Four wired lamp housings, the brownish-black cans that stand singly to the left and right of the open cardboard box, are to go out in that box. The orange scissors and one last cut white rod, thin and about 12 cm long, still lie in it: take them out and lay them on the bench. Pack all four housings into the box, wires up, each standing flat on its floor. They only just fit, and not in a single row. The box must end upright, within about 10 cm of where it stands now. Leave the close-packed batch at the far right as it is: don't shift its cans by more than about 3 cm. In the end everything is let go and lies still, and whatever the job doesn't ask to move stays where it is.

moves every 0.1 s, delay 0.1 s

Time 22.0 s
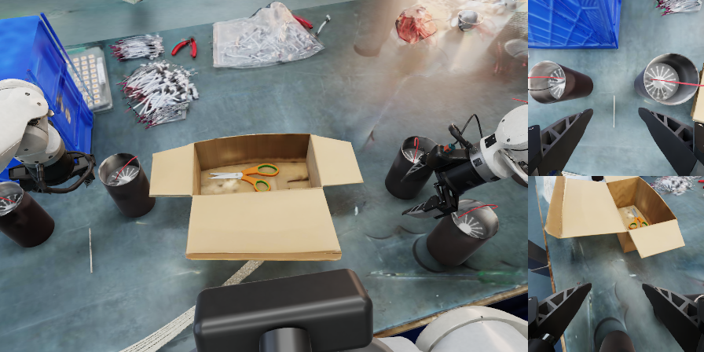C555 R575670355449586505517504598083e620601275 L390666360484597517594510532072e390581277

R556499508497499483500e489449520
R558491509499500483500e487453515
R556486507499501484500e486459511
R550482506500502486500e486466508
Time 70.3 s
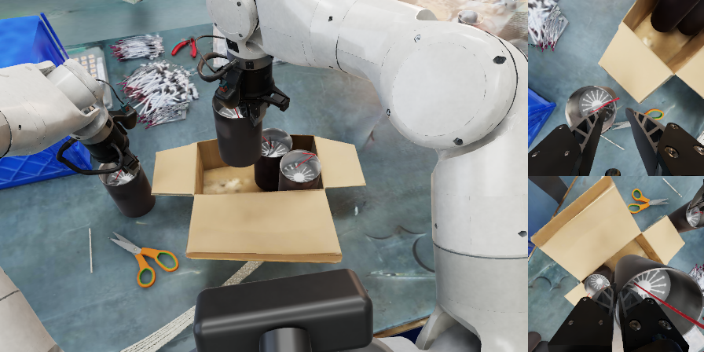C555 R491634376500600500418500558002e540558316 L420668374511598514576500435032e414567297

hold
hold
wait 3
R500506499 L499506499
R500512499 L499512499
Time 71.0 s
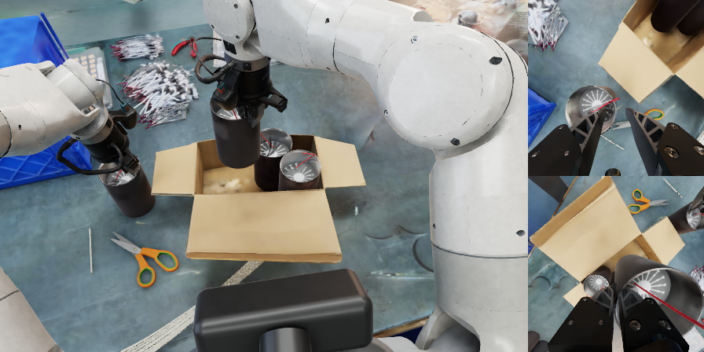C555 R490634377500600500419500558002e540559316 L419669375511598514576501435032e414567297

R500516498 L499517497
R501513499 L501513498499501499500
R501513499 L501510498
R501515499e495498498 L501509500
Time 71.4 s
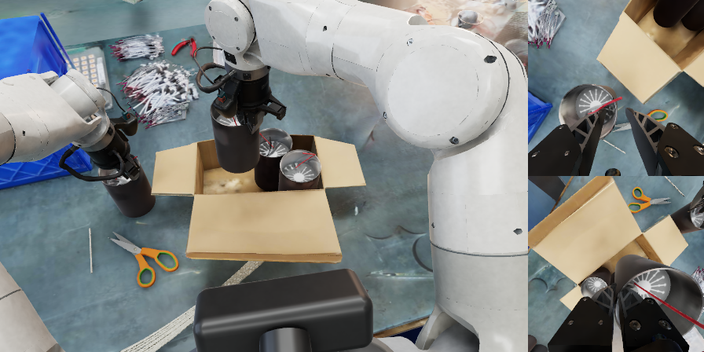C555 R490639377500600500419500558002e540559317 L419674374511598513576500435032e413569298

R501517498e494499498 L501510499
R501515499501499499498 L501509499
R500514499 L502509499
R501516498 L502510500
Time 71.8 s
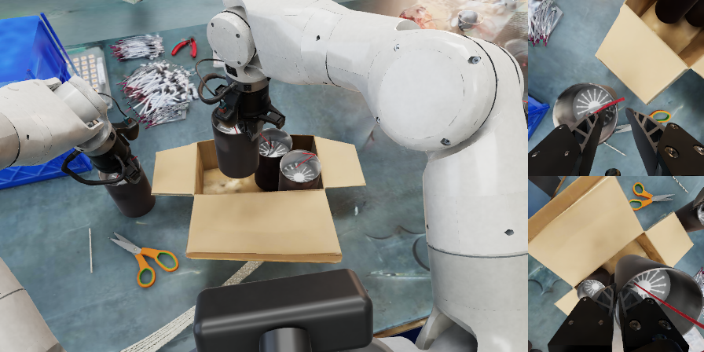C555 R490645377499600501418499558002e538560317 L419677374511598513576500435032e413571299

R501516498 L502509500
R501516498 L501508500
R501516498 L502507500
R502517498 L502507499
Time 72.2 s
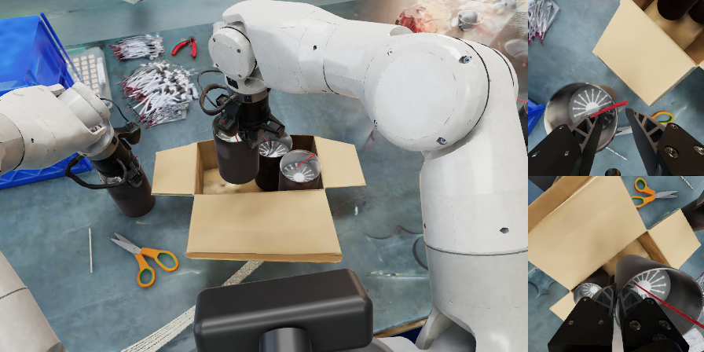C555 R490651377499600501418499558002e538561318 L418681374511598513576500435032e413573300

R501517498 L502507499
R501516498 L502507499
R501516498 L502507500
R502517498 L502507500
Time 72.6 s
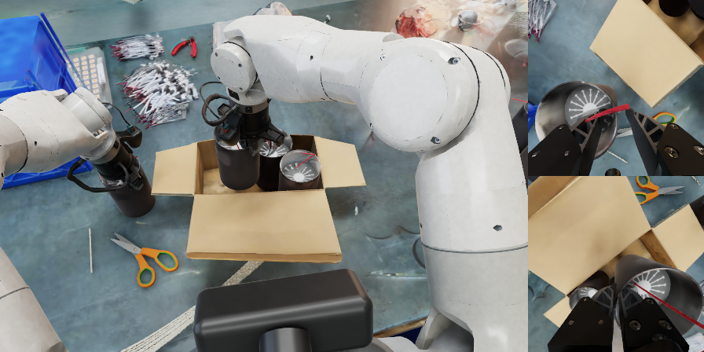C555 R490657376499600501418499558002e538563319 L418683374511598513576500435032e413574300

R502514498 L502506500
R502513497 L502503500499500499469
R502514497 L502501500499500500469
R503517496 L502500500500500500482
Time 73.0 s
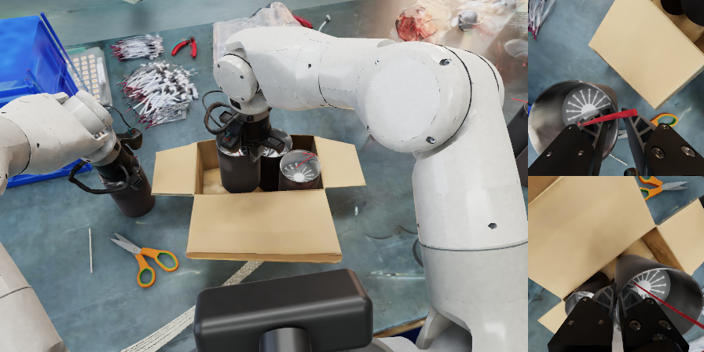C555 R491662376499600501418499558002e537565320 L419684374512598513576499435004e413575301

R503517496
R503516496 L502501498
R503516497 L502501498
R503516497 L502501498
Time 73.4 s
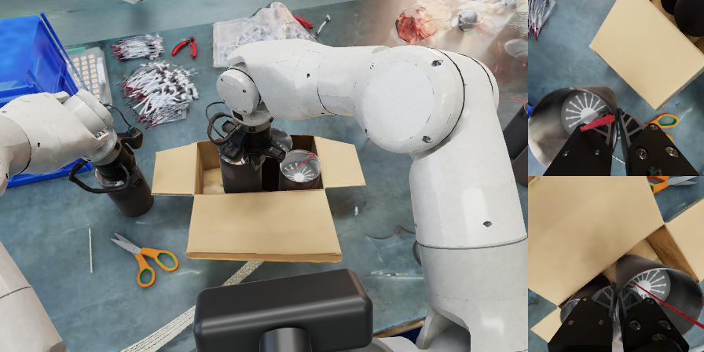C555 R491668375499600501418499558002e537567321 L418684374511598513576500435002e413575301

R503516496 L502501499
R503516496 L502501499
R503517496 L502501499
R502514497 L502501499
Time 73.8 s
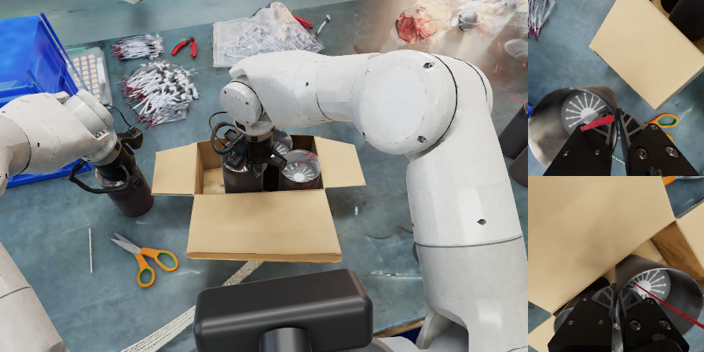C555 R492674375499600501419499558002e537569323 L419684374511598513576500435003e413575301

R503514496 L502501499
R503515497 L502501499
R503513496 L501501499
R503513496 L501501499
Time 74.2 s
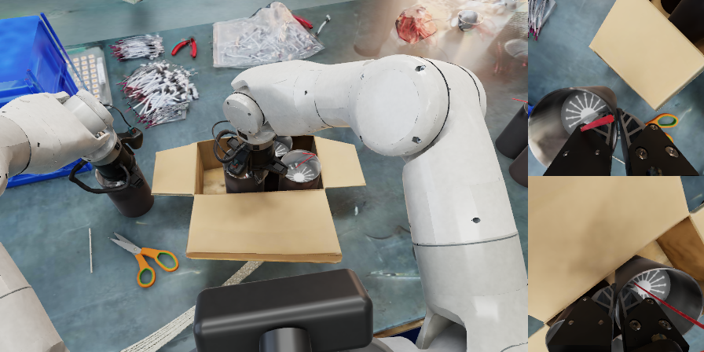C555 R493679374500600501419499558002e537571324 L419684374511598513576500435003e413575301

R503514496 L501501499
R503513496 L501501499
R507507496 L501501499
R512503496
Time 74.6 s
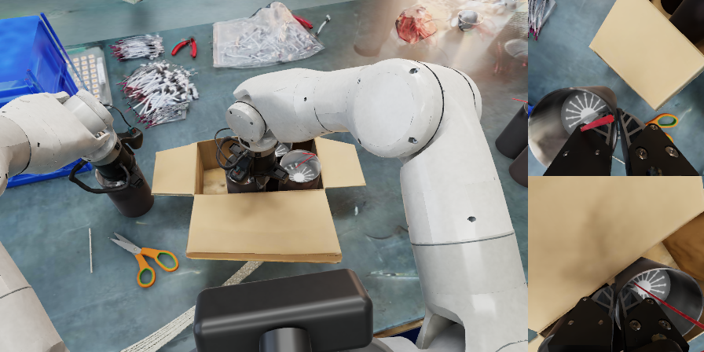C555 R494682373499600501418499558002e537572324 L419684374511598513576500435003e413575301

R513501496
R510501496
R504500496500500499516
R503500497500500499516
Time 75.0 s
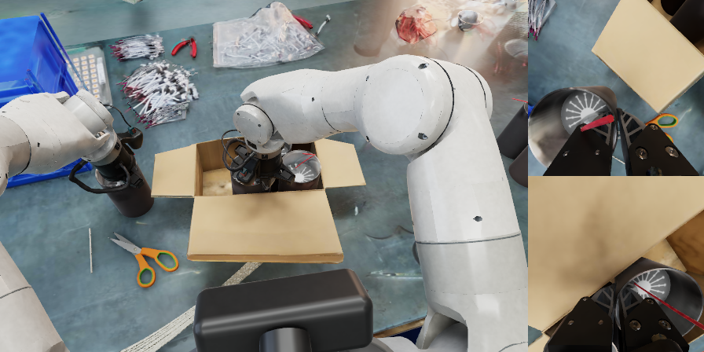C555 R497682373500600502419499558005e539571324 L419684374511598513576500435003e413575301

R503501498500500499512
R502502498
R502501498
R501501498
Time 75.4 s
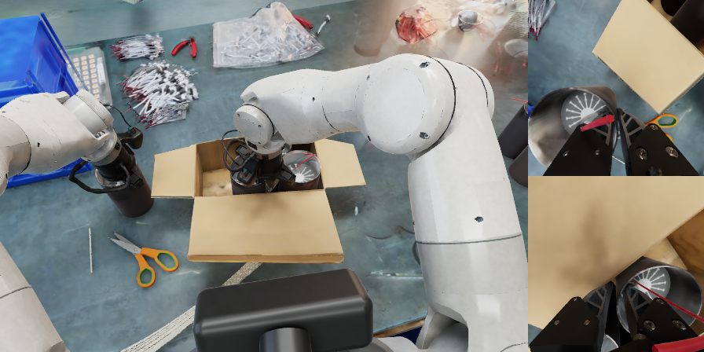C555 R497682373500600502419499558017e539570324 L419684374511598513576500435003e413574300

R501501498
R502495498 L501490499
R502488498 L501479499
R503478499499501500533 L498459503
R505472500499502500533 L496447505
R511468504500504501520 L496443505
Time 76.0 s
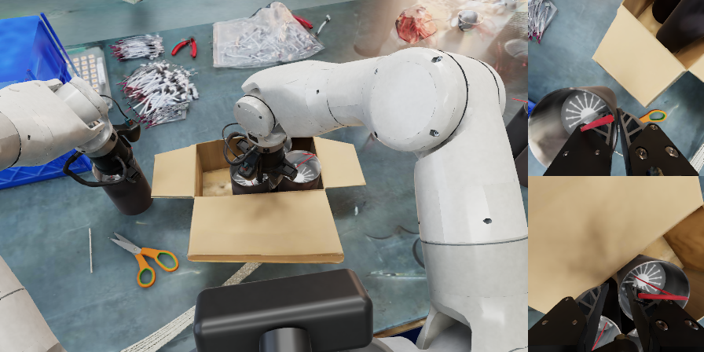C555 R499674373500600501420500560045e542566322 L420671373513598512576498435003e413569297

R516468505500506501500 L497443504
R522467508500508501500 L497442505
R526467509500510500500 L496442506
R523474508500508500500 L495452505
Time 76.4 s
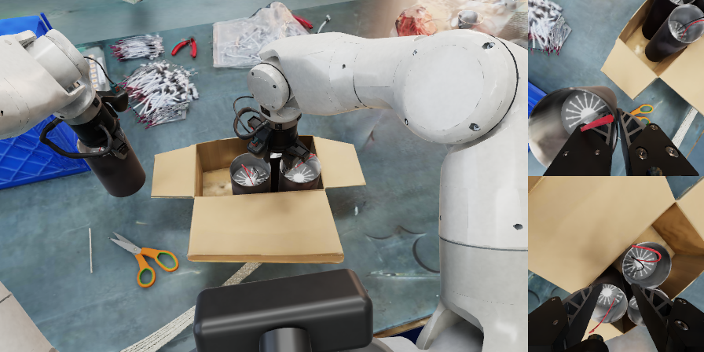C555 R507661376499600501427499568048e547561319 L420650373513598511576497435002e416560292

R516481506501506500500 L495462505
R508491502500503500500 L496479503
R503497500 L496490504
L496496502
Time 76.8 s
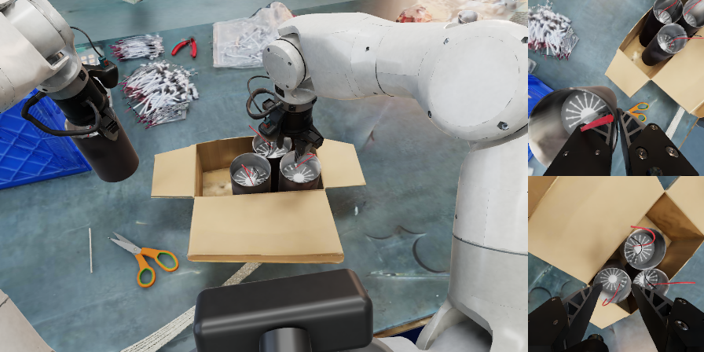C555 R511656378499600502431498572048e551558317 L420641374513598512576498435002e418556290

R501501499 L496497502
R501502498 L497496502
R501502498 L497496503
R501502498 L497496503
R501502498 L497496503
R501502499 L497496502
R501501499 L497496502
R501501499 L497496502
R501502499 L497496503
R500502499 L496496503
R501501499 L497497502
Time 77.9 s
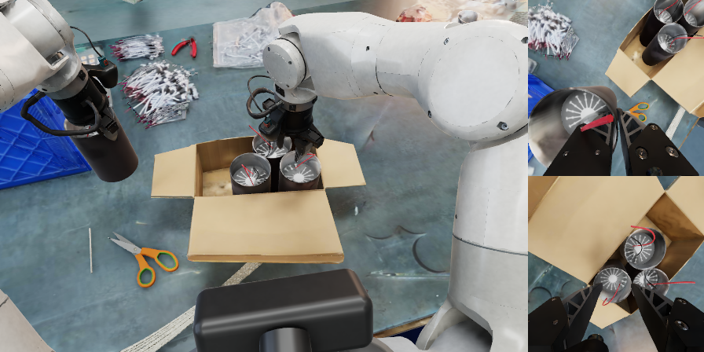C555 R511656378499600502431498572048e552558316 L419641374513598512576498435002e418556290

R501501499 L498497502
L498497502
L498498502
L498498502
L498497502
L498497502
L498498502
L498498502
L498498501
L498498501
L498497502
L498497502
L498497502
L498498502
L498498502
R514494505501507501500e508497497 L498498502
R550480515501525503500e527490490 L498498502
R591464522501545507500e549484479 L498498502
R614458515500556512500e563484469 L498498501
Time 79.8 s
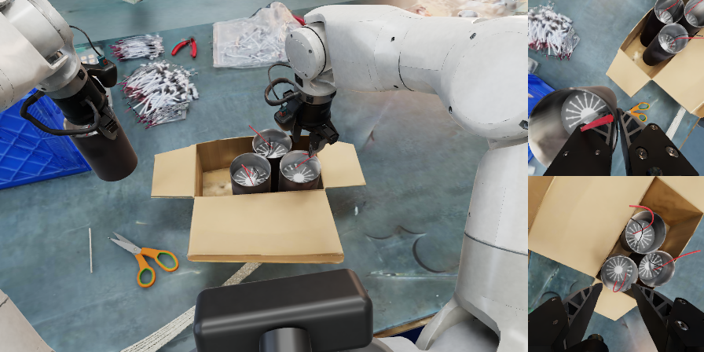C555 R529649382494600502459496591048e561556312 L419641374512598513576499435002e418556290

R611464500498557516500e565489463
R588476488496548516500e555496466
R553488487496530512500e535501477
R520495494498511505500e514501490
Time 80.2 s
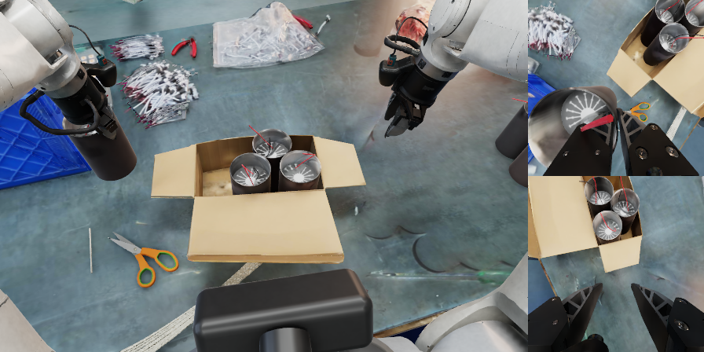C555 R565639379476597507525500597048e581553302 L419640374512598513576499435002e418556290

R503498500
R500498502
R501499501
R501499501
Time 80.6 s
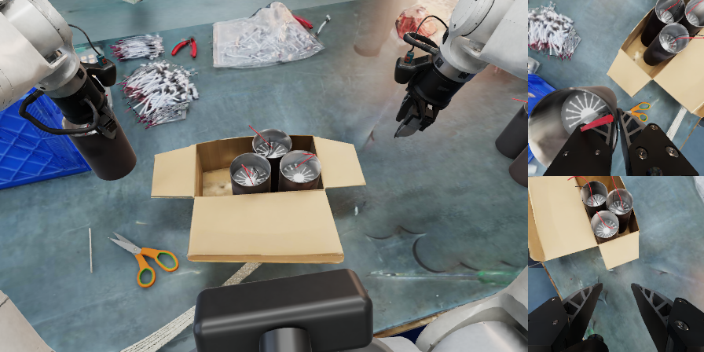C555 R566639379475597506527500596048e584553300 L419640374512598513576499435002e420556292

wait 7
L514498507500505501498e507501506
L550493521501518501498e522504519
L596492531502532500498e540509531
L620496525501539500498e549515535
L614503510498536499498e547518530
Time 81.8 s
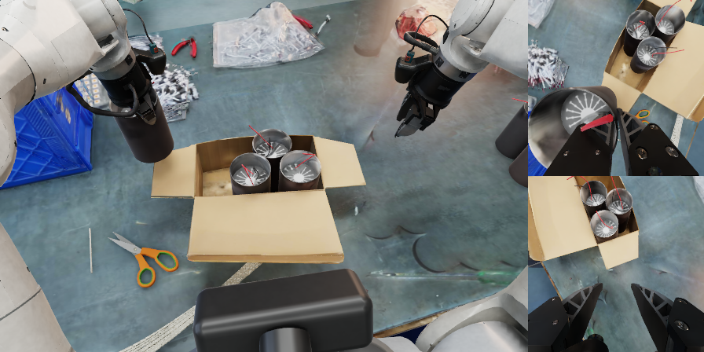C555 R566639379475597507527500596048e583553300 L451638384514599509544502410002e430559299

L578505501498523498498e532515520
L529502500499509499498e512507507
L503500501
hold
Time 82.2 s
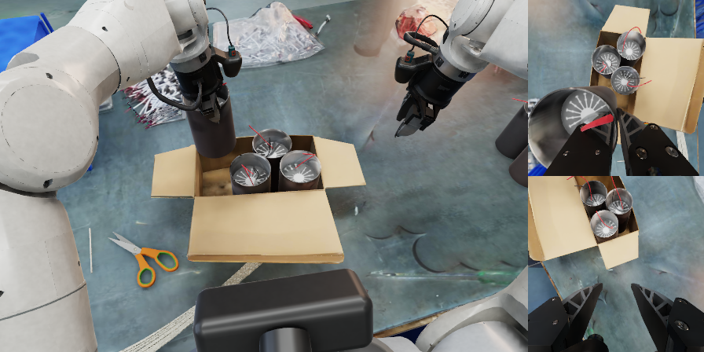C555 R566639379475597507527500596048e583553300 L471639384517598504525500403002e440563306

hold
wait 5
L502508499500500502498
L503517499500500504498
L503521498
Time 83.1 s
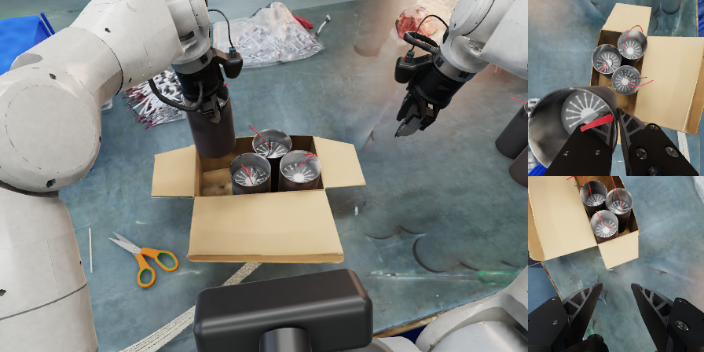C555 R566639379475597507527500596048e583553300 L471642384514599504525501403002e441564306

L500519499
L500514499
L501511499
L501509499
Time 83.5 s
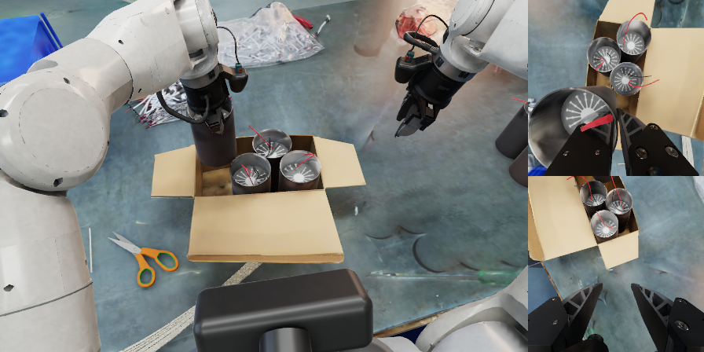C555 R566639379475597507527500596048e583553300 L472648384513599504524501403002e441566308

L502509498
L501510498
L501511499
L500512499
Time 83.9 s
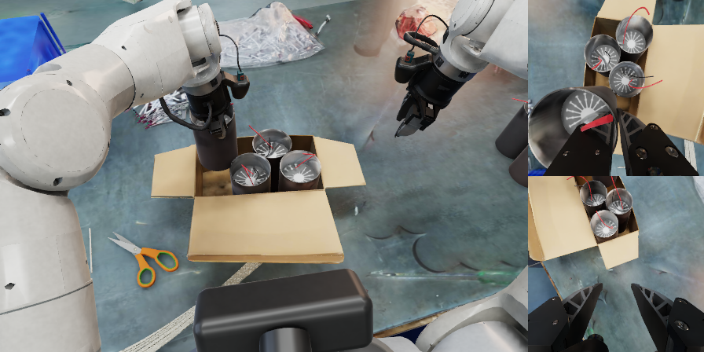C555 R566639379475597507527500596048e583553300 L472652384513599504524501403002e441567308

L500513499
L500520499
L500528500
L500533499
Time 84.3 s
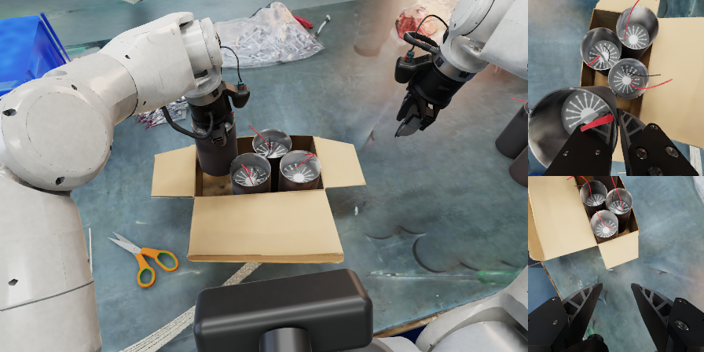C555 R566639379475597507527500596048e583553300 L472660384513599504525501403002e440571310

L500535499
L500536499
L500536498
L499531499
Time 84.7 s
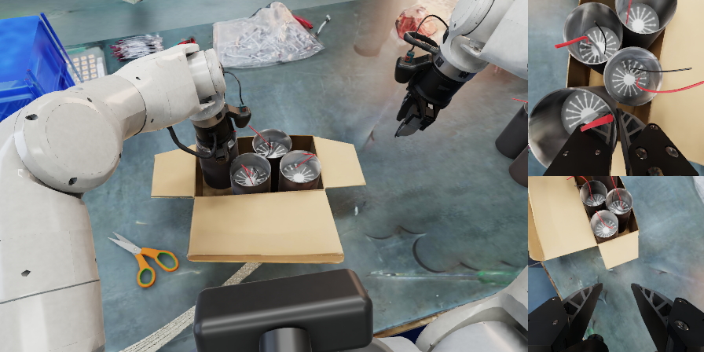C555 R566639379475597507527500596048e583553300 L472675383513599504525501403002e440577313

L500526500
L500516500
L500508500
L500503501500499500516
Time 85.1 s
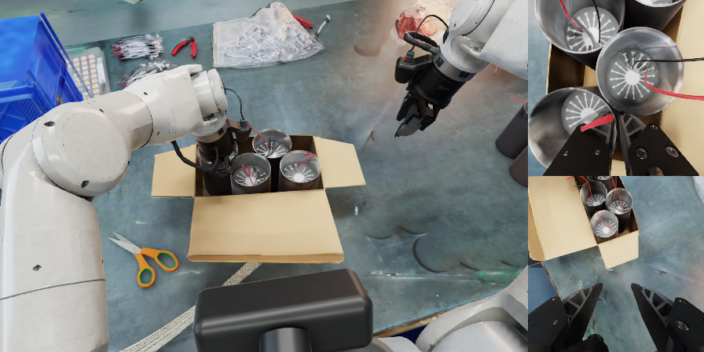C555 R566639379475597507527500596048e583553300 L472682383513599504525500403002e440582315

L500501500500499500516
L500500500500500500512
hold
L500501498
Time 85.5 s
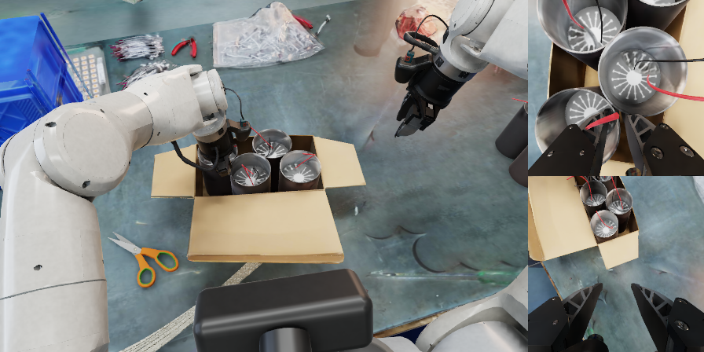C555 R566639379475597507527500596048e583553300 L472682384514599504525501403017e440582315

L500502498
L500502499
L500493499
L500484498
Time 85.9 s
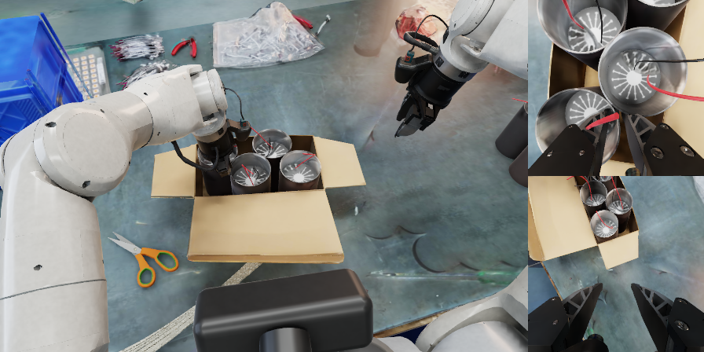C555 R566639379475597507527500596048e583553300 L472681384514599504525501403018e440581314

L499477497500500500540
L498475494500500500540
L498470487500500500540
L498466481499500500532
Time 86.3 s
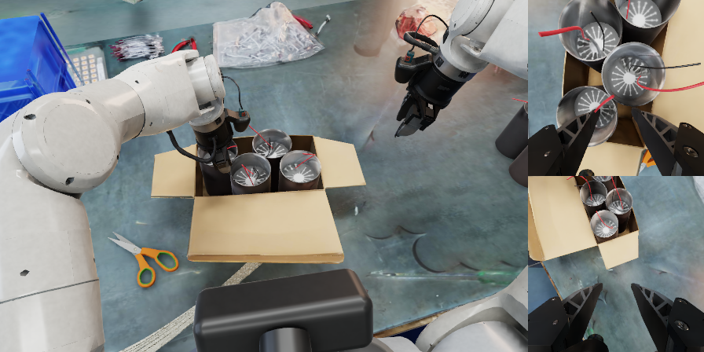C555 R566639379475597507527500596048e583553300 L472670382513599505525501403062e438573310

L497461474499500500520
L496459469499500500508
L496459468
L497462469
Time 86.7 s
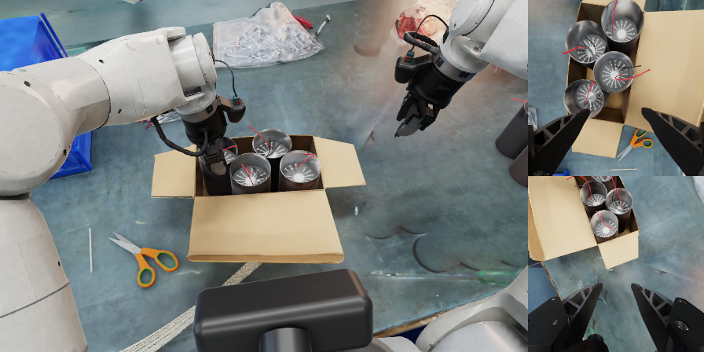C555 R566639379475597507527500596048e583553300 L470653371513599504525501403082e433560302

L497471476
L498479482
L499491490
L500498496
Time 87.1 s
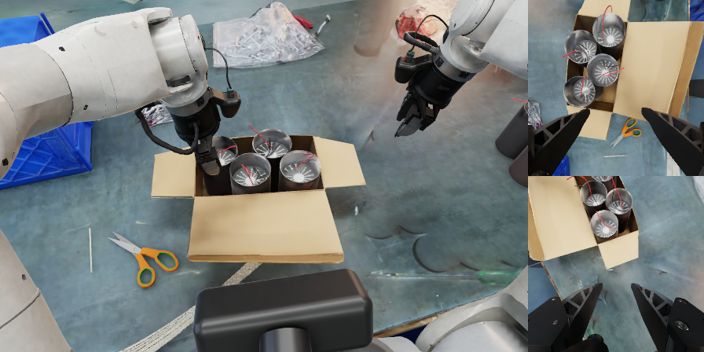C555 R566639379475597507527500596048e583553300 L469643364513599505525501403082e430553294

L500502497
L500502498
L500501498
hold
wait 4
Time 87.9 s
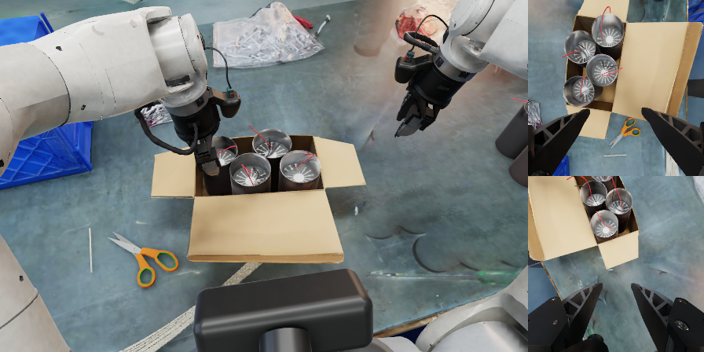C555 R566639379475597507527500596048e583553300 L469644364513599504525501403082e429553294

hold
hold
hold
hold
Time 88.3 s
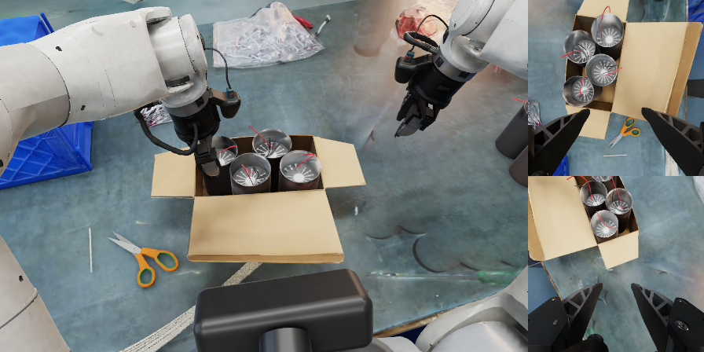C555 R566639379475597507527500596048e583553300 L469644364513599504525500403082e429553294

hold
hold
hold
hold
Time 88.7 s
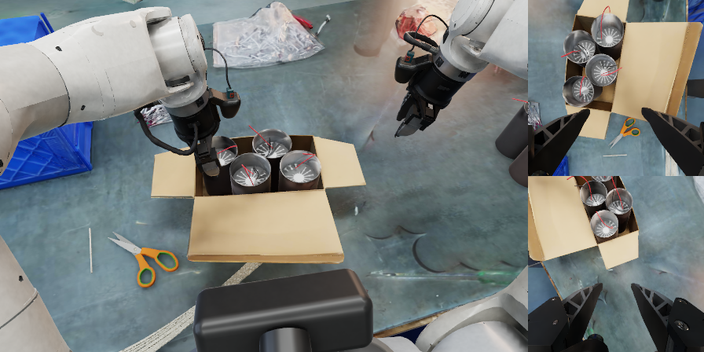C555 R566639379475597507527500596048e583553300 L469644364513599504525500403082e429553294

hold
hold
hold
hold
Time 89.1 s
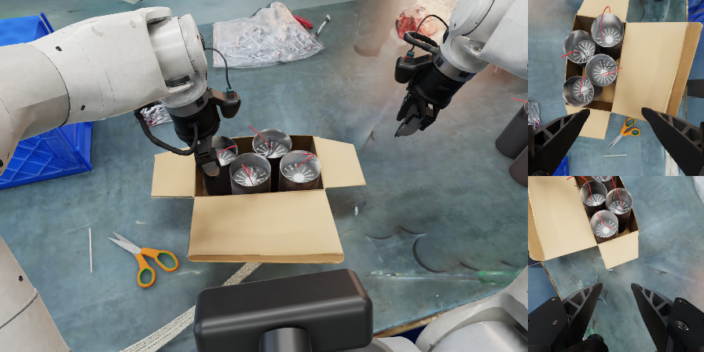C555 R566639379475597507527500596048e583553300 L469644364513599504525500403082e429553294

done
